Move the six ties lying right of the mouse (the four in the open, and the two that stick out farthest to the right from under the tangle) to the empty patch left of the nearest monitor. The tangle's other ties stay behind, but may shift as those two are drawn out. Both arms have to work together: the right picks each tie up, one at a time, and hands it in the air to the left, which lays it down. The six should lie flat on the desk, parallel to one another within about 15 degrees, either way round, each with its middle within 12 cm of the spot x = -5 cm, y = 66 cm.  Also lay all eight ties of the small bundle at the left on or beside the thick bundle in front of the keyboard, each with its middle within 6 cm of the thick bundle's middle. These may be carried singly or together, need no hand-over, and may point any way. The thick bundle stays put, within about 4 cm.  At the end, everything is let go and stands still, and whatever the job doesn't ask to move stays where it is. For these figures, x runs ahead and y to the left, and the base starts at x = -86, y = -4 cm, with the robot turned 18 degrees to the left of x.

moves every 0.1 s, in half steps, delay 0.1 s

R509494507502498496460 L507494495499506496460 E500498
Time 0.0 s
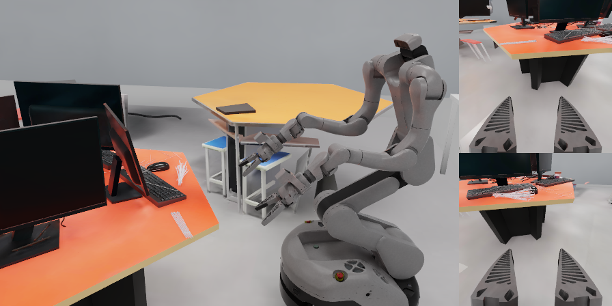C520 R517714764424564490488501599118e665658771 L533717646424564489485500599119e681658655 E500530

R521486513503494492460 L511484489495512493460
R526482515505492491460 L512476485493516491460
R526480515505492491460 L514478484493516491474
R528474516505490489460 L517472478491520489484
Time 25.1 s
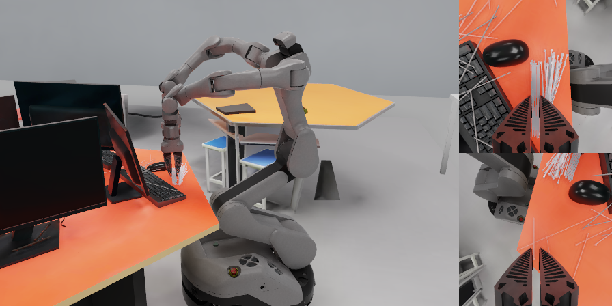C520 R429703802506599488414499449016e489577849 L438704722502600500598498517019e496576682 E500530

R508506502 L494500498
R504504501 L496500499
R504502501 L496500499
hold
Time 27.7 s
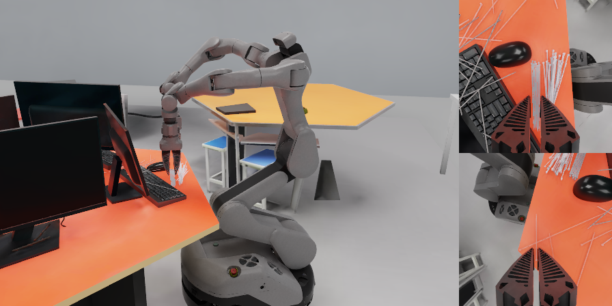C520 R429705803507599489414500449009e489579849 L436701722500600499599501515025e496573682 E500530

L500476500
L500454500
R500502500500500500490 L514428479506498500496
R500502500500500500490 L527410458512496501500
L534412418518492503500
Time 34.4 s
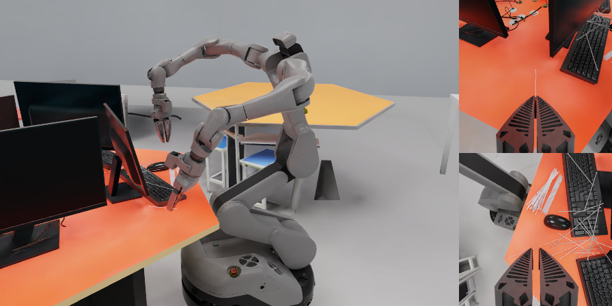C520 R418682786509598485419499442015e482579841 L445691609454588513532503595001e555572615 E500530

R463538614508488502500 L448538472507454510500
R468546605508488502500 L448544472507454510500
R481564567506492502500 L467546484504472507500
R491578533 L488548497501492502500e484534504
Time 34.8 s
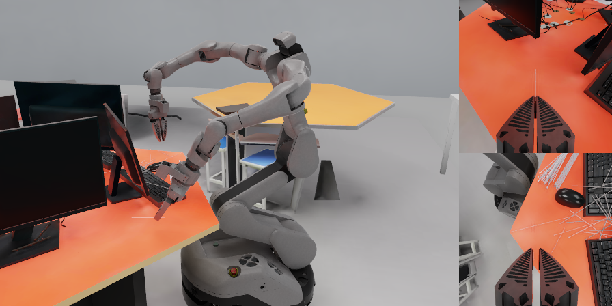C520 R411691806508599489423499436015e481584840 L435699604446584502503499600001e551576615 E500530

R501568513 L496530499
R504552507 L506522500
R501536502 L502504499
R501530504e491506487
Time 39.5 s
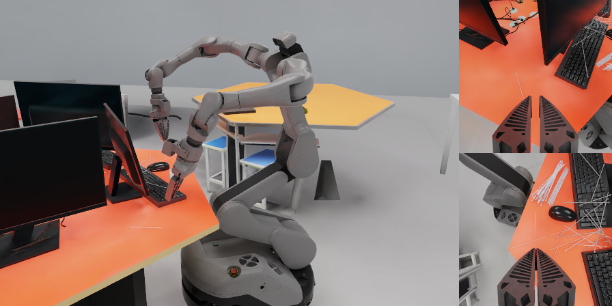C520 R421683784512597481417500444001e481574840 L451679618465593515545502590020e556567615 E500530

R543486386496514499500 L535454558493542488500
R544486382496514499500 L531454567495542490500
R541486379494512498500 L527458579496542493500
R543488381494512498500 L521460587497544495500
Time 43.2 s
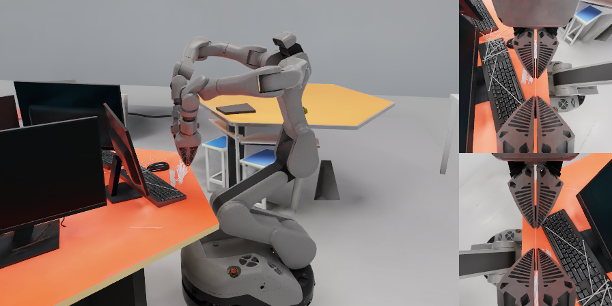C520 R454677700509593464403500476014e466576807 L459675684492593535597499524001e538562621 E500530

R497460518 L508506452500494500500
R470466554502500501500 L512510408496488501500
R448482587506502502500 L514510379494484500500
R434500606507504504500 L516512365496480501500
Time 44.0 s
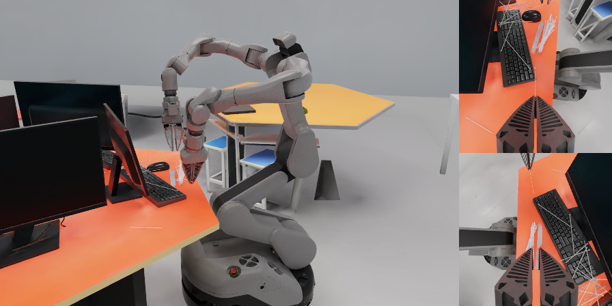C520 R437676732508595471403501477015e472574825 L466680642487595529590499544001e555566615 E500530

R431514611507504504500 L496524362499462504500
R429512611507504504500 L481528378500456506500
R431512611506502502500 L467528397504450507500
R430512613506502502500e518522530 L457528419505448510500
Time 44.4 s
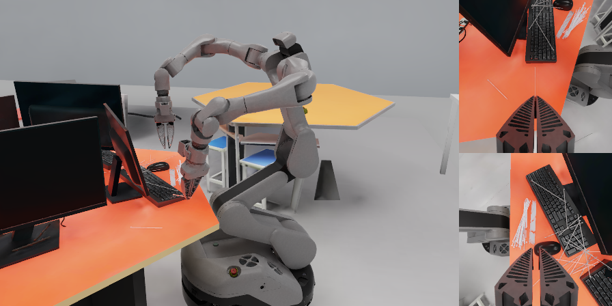C520 R424680755506597476402501479015e476576833 L461685618474593525572501569001e559568614 E500530

R432514614508504502500e516524523 L452528434505450510500
R440522616508504500500 L447528452505450510500
R440522616508502500500 L443528459505450512500
R439524618508502500500 L446528464505452510500
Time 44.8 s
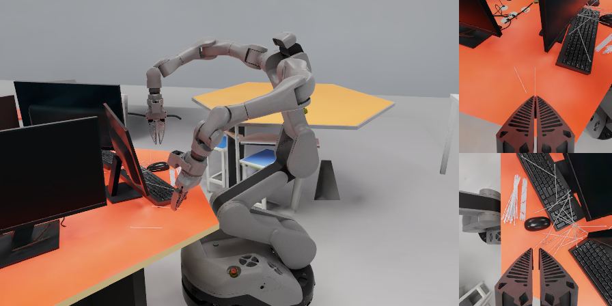C520 R410682777504598481402500480015e477580836 L449690607458589517542503591001e556571615 E500530

R441526618508502500500 L446530464507452510500
R448536610508502500500 L445536467507452510500
R452544601508502500500 L445544467505452512500
R472564567 L466548482502472507500
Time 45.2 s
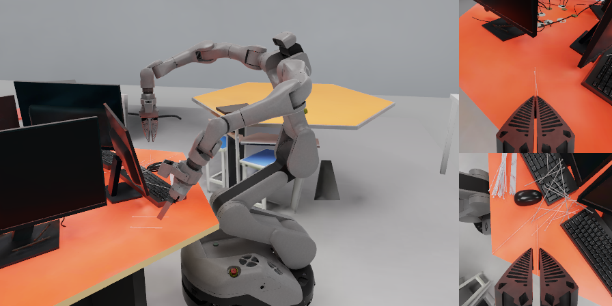C520 R397687798502599485402500482015e476586834 L437696600446584504506499600001e552575615 E500530

R488578534 L491550495500492500500
R498570514 L496528499
R503556503 L498510499e502514499
R504540499 Le507510498
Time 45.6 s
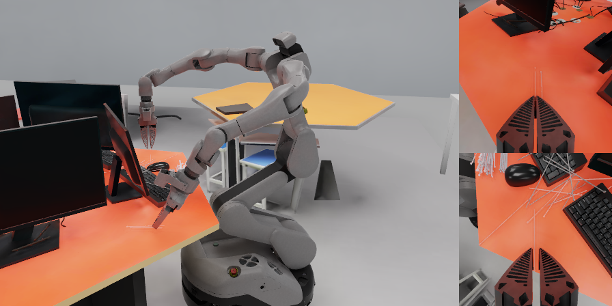C520 R395700803502599487402500482015e475593829 L433700600445583502502499600001e548579616 E500530

R504530501 L514514496
R502516501 L510508495
R502508501 L506502495
L499496496
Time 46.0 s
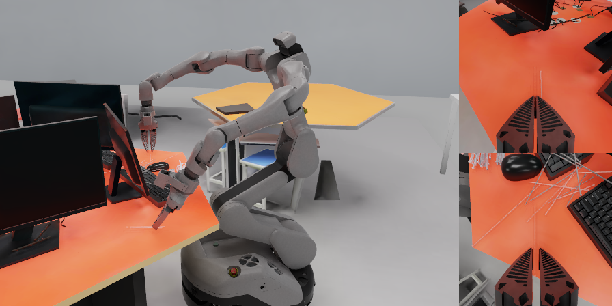C520 R396704803503599487402501482015e475595828 L436703600446584502502499600001e549580616 E500530

L499496498
hold
hold
hold
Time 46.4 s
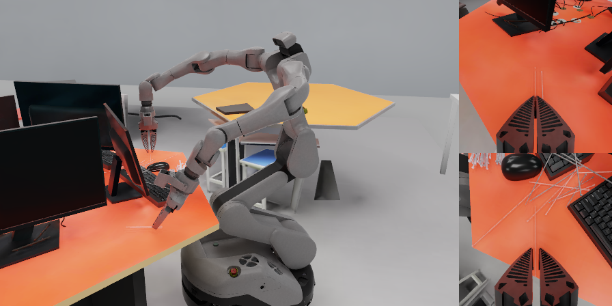C520 R396704803503599487402500482015e475596828 L435702599446584502502499600001e549580616 E500530

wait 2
R502504501500500500496 L499506502
R504506501 L500512500
R504508501 L500508500499500502514
R503508503 L498502499499500502512
R501506502 L499498498500500500509
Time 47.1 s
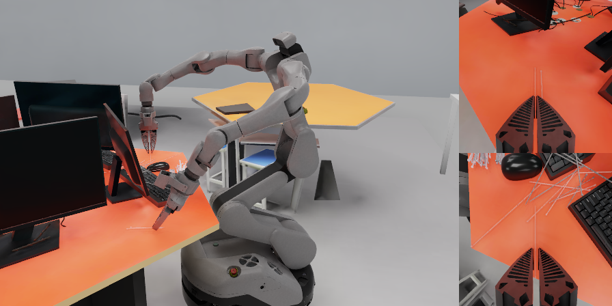C520 R396705803503599487402500482011e475596828 L436703600446584502503499600011e549581616 E500530

R500504500 L499496498
R501504498 L499484498
L499472498
L497476497
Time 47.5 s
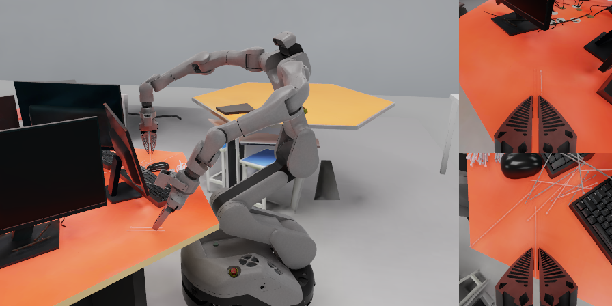C520 R396705803503599487402500482011e475596828 L436701600446584502503499600011e549580616 E500530

Re497490497 L497488497
Re497490497 L496496499
R500500500500500500500 L500500500 B500500500
R500500500500500500500
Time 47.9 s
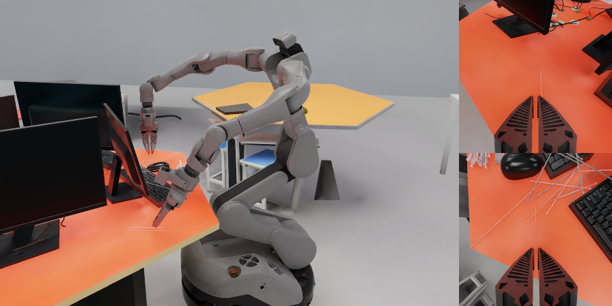C520 R396705803503599486402500482011e475596828 L436700600446584502503499600011e550579615 E500530

R503502503
R503502505
R501502504
R501500504
R503502505
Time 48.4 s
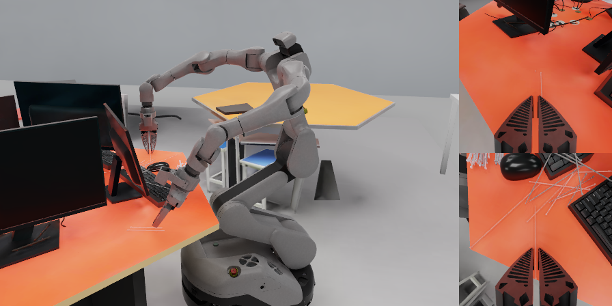C520 R396705803503599486401500483011e475595828 L436700599446584502503499600011e550579615 E500530

R503502505
R500502506
R501502504
R503502503
R503504503
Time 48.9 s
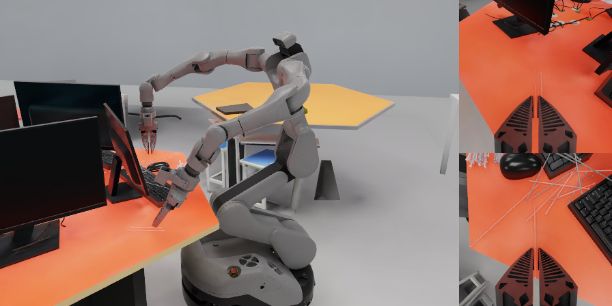C520 R396705803502599486402500483011e475595828 L436700599446584502503499600011e550579615 E500530

R503502503
R501502502
hold
hold
hold
hold
hold
R502502501
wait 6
R502504501
hold
hold
hold
hold
hold
R502504501500500500489
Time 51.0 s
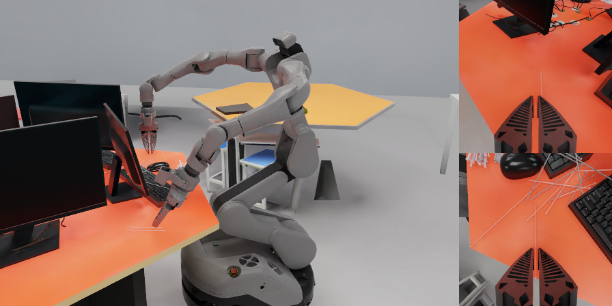C520 R396705803502599486401500483011e475595828 L436700599446584502503499600011e550579615 E500530

R502504501500500500489
R499498502
R497494503
R495472503 L500482500
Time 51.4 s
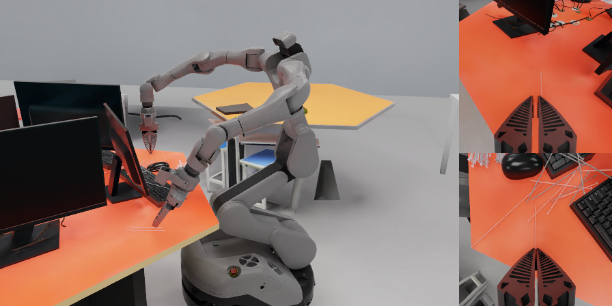C520 R397705803503599486402501482001e475594829 L436700599446584502502499600011e551578615 E500530

R493450502 L500462500
R490412499498498501499 L513444514497512495510
R493386496 L525434528496524491510
R512398460495498503499e513428533 L533436537493532488506
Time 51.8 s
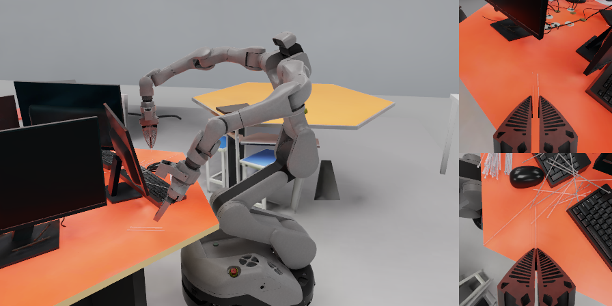C520 R398695803505599485402502481001e476589832 L438693602448585505509500600018e553575615 E500530

R530420423493498502499 L538442542492536485500
R539444395491498504499 L544448548492538485500
R547468389491500504499 L544448548492540485500
R555482389493500502499 L541450551492540485500
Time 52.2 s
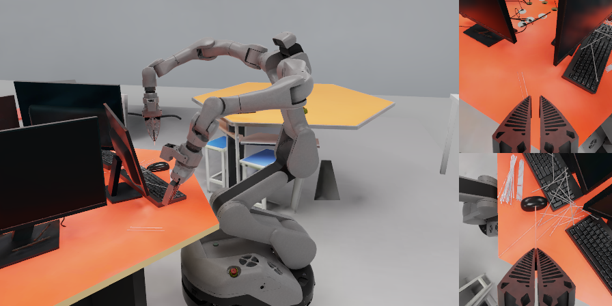C520 R408683784506598480402502480001e478578836 L448681614462591514539502592020e556569615 E500530

R554482391493498502499 L538450555493540488500
R555482389494498500499 L535452566493542488500
R552480384493498502499 L531452571495542490500
R552482384493498502499 L524454582496542493500
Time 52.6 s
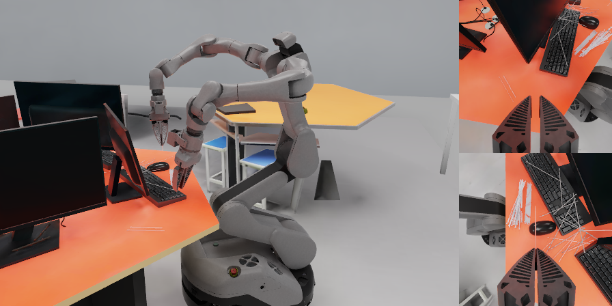C520 R421681762507597476402502479001e477575835 L457672627476595520564500577020e556564615 E500530

R555484387494498500499 L520458591497542495500
R557486387494498500499 L511464601499542498500
R561492389494498500499e477514464 L508468604500542500500
R561494390494496500499e475520457 L502474609503540503500
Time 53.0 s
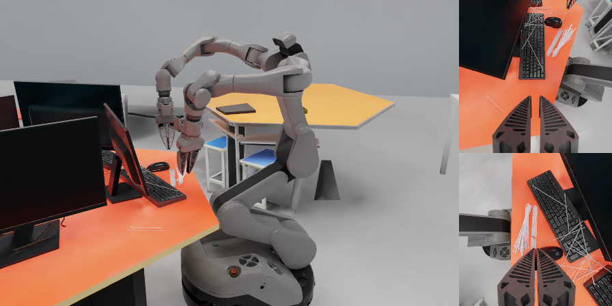C520 R432677738506595471402500478001e473574828 L461665648485595526584498555020e553561617 E500530

R568502395 L498478610505538504500
R564498392496498499499 L495480611505534504500
R565496390494496500499 L495484611505534504500
R556496406494496500499 L496502594505528504500
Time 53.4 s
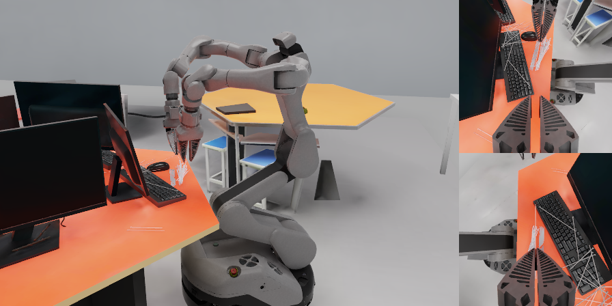C520 R446677716508594467403500477001e469577818 L460661669490594532594499533020e548559619 E500530

R549496416e484526446 L496516580504520501500
R538496432498498499499e487526451 L496526549502510501500
R536504446 L497530526
R515500469 L499520510
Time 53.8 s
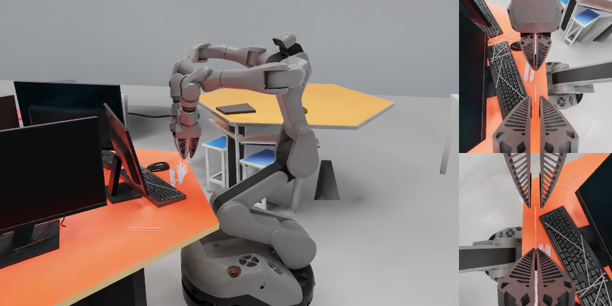C520 R455676702509593466403501476001e466580809 L459665680491593535597500525020e542559620 E500530

R501498488 L502508507
R495496496 L501504502
R495496496 L499502502
R495496496
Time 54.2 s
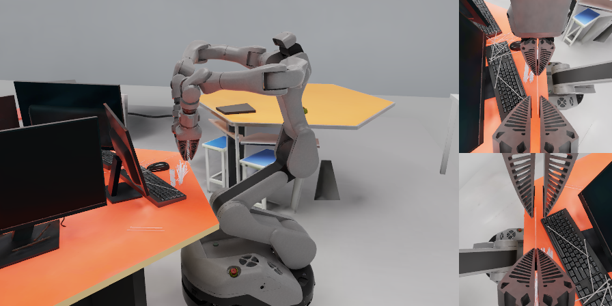C520 R455676701509593466403501476001e465581807 L459666681492593535597500524020e542560620 E500530

R496496499
hold
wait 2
L500516508
L499530516
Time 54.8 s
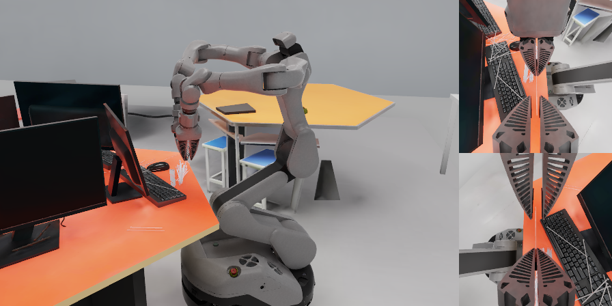C520 R455676701509593466403501476001e465581806 L459667681491593535597500524020e541561621 E500530

L502536521
L505538520
L505524512501500498479
L505510506501500498479
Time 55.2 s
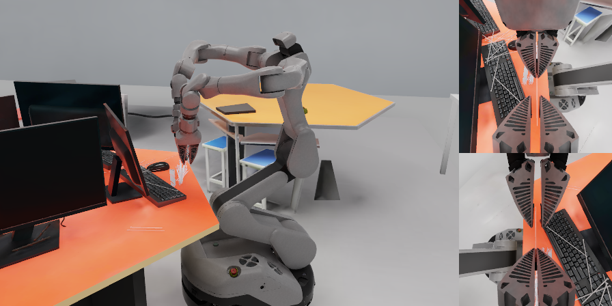C520 R455676701509593465403501476001e465581807 L459673685492593535597500524004e538563621 E500530

hold
hold
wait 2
R501500498498500499516
R501498498498500499516
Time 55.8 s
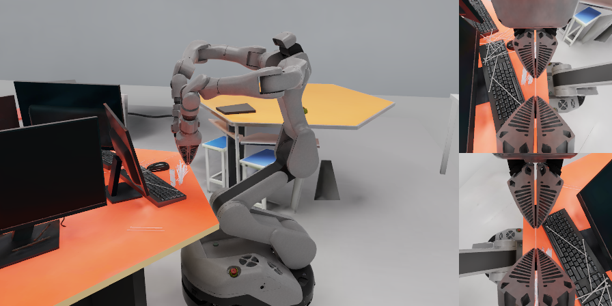C520 R455676701509593465403500476004e466580807 L459674685492593536597499524001e539563621 E500530

R498480508498500499512 L505504476498498499500
R497462518 L509506453498494499500
R478470556504514501500 L510506415496490501500
R461490591508526500500 L513506389496488501500
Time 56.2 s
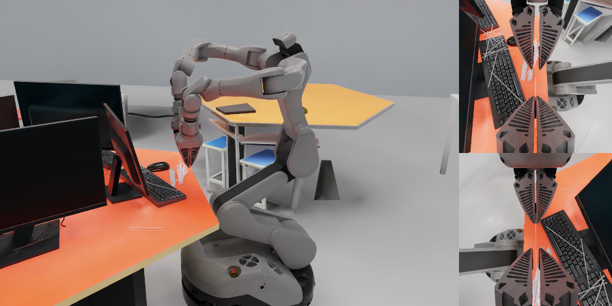C520 R454671705508593465402501479015e467579812 L461675677492594534596499528001e543564619 E500530

R451510613511532499500 L516506373496484499500
R449520619511536497500 L517506368496482499500
R452528624513538498500 L518508366496482501500
R451528625513536498500 L518508366498484501500
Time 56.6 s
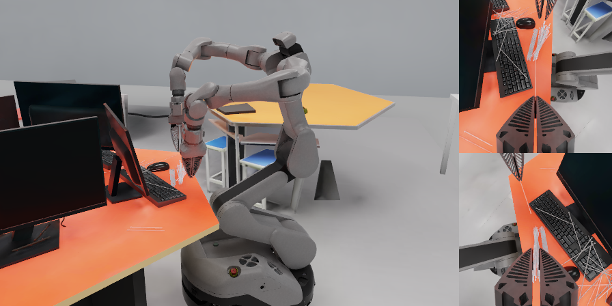C520 R444674728502596471400503503015e471579823 L465677651489595531592498538001e553565616 E500530

R455530627513536498500 L516510365498482501500
R454528624511538497500 L514514365496478501500
R453530626511538497500 L503522368498468501500
R455532627514538496500 L491526371501462504500
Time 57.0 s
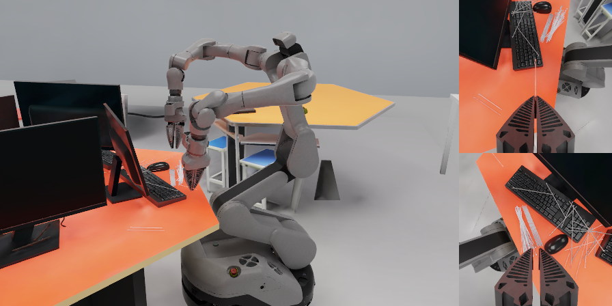C520 R434679752496598479404502528015e476581833 L467680625483595527585500553001e559567614 E500530

R460534626514536496500 L474528395504456507500
R460534626512536495500 L460528414505452510500
R467544615512534495500e517500521 L452528434505452510500
R470552606511532497500e513500514 L448530448505452510500
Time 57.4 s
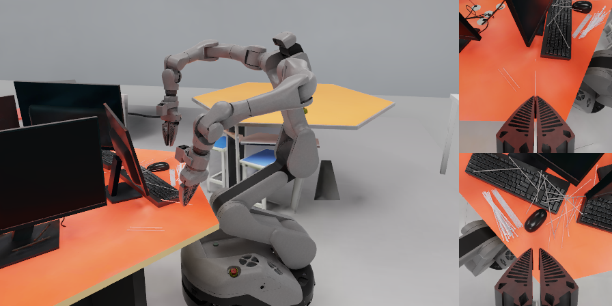C520 R427687777496599489414502551015e479583838 L459686606468592522562502578001e559570614 E500530

R466550559506520502500 L445530461505452510500
R481568530502510501500 L445530467505454510500
R500570515 L444530471505454510500
R505558510 L444532471505454512500
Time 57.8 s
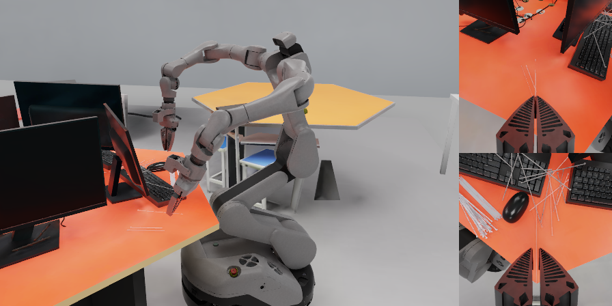C520 R422697784494599491419501559015e480585839 L446691599454588513530502595001e554573615 E500530

R504544507 L446540472505456510500
R504536507 L447548474507456510500
R502522507e497494497 L467548486504474507500
R502514507e497488497 L490548497499494502500
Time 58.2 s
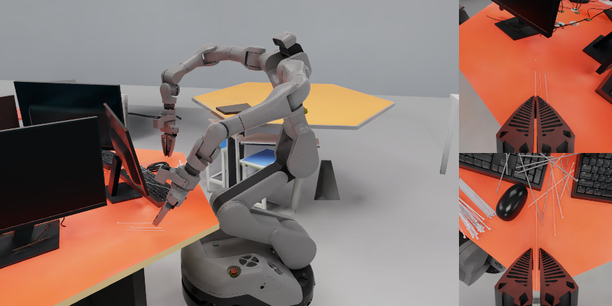C520 R423703785495600492419501559015e480588839 L437698594446584503504499600001e550577616 E500530

R490496497 L496524501
R494496500 L498508501
R499500504
R499502504
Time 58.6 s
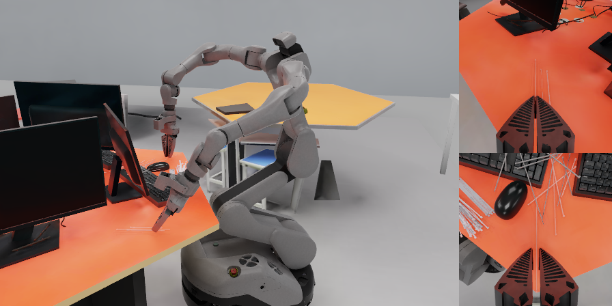C520 R423703785495600492419500559015e480586839 L436703594446584502502500600001e548580616 E500530

hold
hold
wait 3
R500504500500500500495 L500506500
R499508502500500500495 L500510500
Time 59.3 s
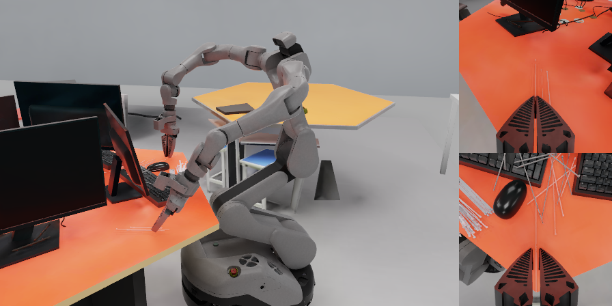C520 R423704785495600492419500559014e480586839 L436703594445584501502500600001e548580616 E500530

R499508502 L502508501500500500514
R502510501 L500502500500500500512
R504510501 L500498500500500500509
R506510502 L500494500
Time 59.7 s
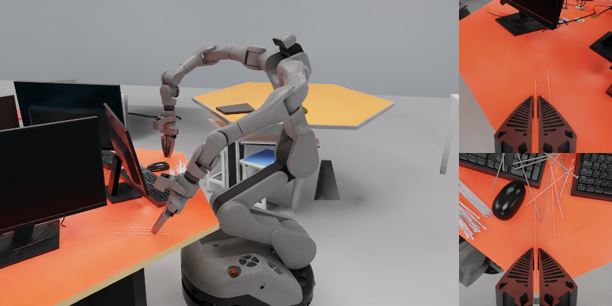C520 R422704785494599492420500559010e480586839 L436704594445584501502500600011e548580616 E500530

R505510504 L500482500
R505508504e497490497 L500470500
R505508504e497490497 L500476500
L499488498
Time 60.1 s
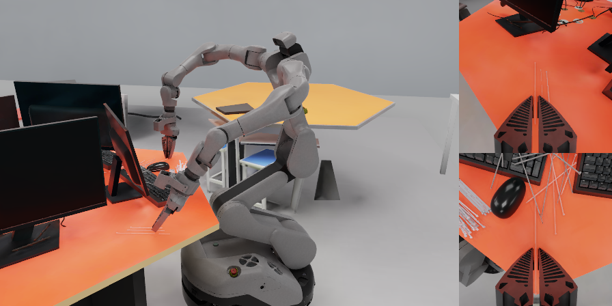C520 R423705785495600492419500559010e480586839 L436700595445584502502500600011e549579616 E500530

L499496498
L498496499
L498496499
L498496499
L498496499
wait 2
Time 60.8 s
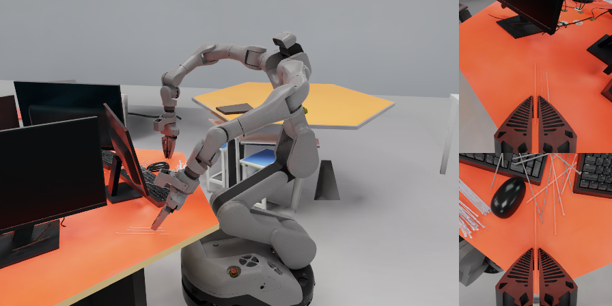C520 R423705785495600492419500559010e480585838 L436700594445584502502500600011e549579616 E500530

hold
hold
hold
R500502500
hold
hold
hold
hold
hold
R500502500
hold
hold
hold
hold
R502504501
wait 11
R502502501500500500489
R502504501500500500489
R500502500
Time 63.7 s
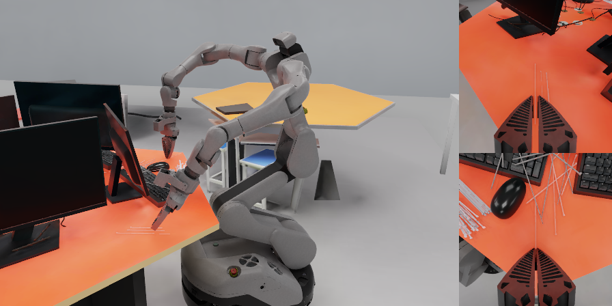C520 R422706785494600492419500559000e479585838 L436700594445584502502500600011e549578616 E500530

hold
R506492508503500497500 L500482500
R510484515506500495500 L500462500
R521482529508500494500 L512444516499512496510
R523480536507500496500 L526438532496522491510
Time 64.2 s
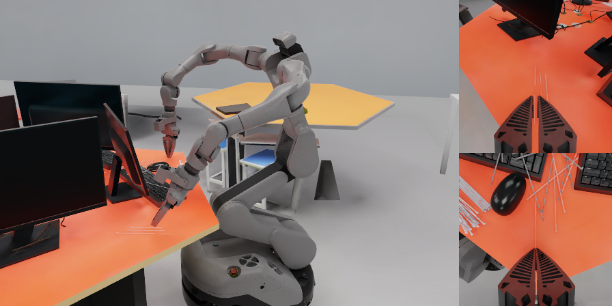C520 R424705788497600495419500559000e480584838 L436695595446584502504500600013e551576615 E500530

R524466534503496497500e517468521 L534440547493532488506
R518450530500492500500e525460530 L542446556494536486500
R497406497489482509500 L545452561494538484500
R494380477482474513500 L545454561494540484500
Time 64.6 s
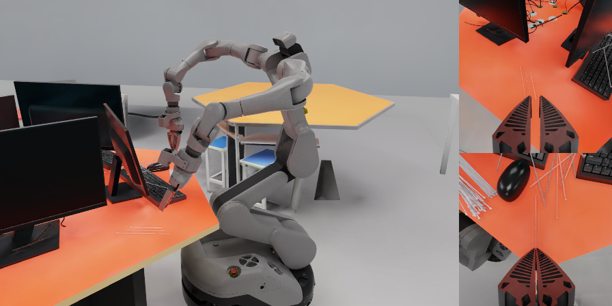C520 R430698794499600496416502555000e483580842 L444684605456589510527502596020e555570615 E500530

R507404433482472512500 L543454567494540486500
R518440393485472508500 L540454570494540486500
R526468374488470505500 L538456578495542488500
R526478372491470504500 L534456585497542489500
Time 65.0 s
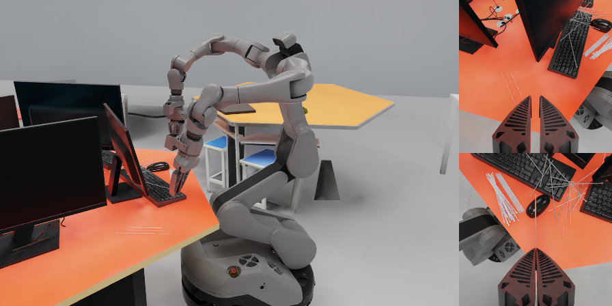C520 R434682776496599484406502535000e486574845 L455674621472594518557502582020e556564615 E500530

R532488374493472502500 L529460594498544491500
R535492373493472502500 L521462600499544496500
R536494373492470500500 L517468609501542498500
R538494374492470500500 L511472613502542499500
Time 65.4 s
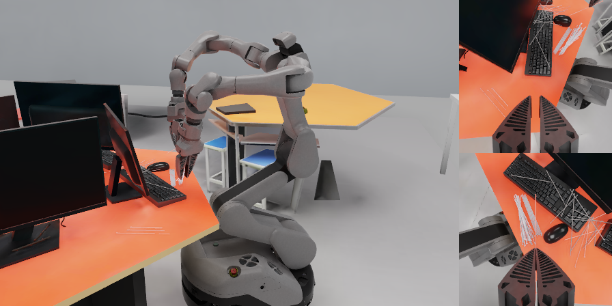C520 R441680750499597477401502515000e477571835 L460666641482595524579499562020e555561616 E500530

R538492374494472500500 L506478616506540502500
R538492374493472502500e461516426 L502480615507538504500
R536492373491470502500e464524423 L500484616510536503500
R542502383494472498500 L502488617510536503500
